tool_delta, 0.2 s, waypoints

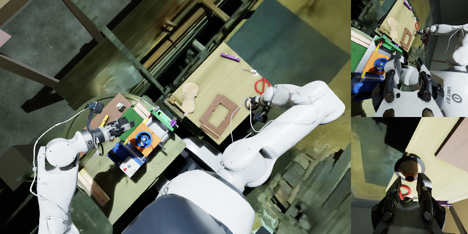R 501 1081 201, 2 100 3, -97 1 23, 40. L -183 703 47, 73 54 41, 63 -76 -12, 39. Camera 1132, 0 99 10, 100 0 0

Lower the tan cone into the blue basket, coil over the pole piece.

R500500500500500500487 L500500500500500500501
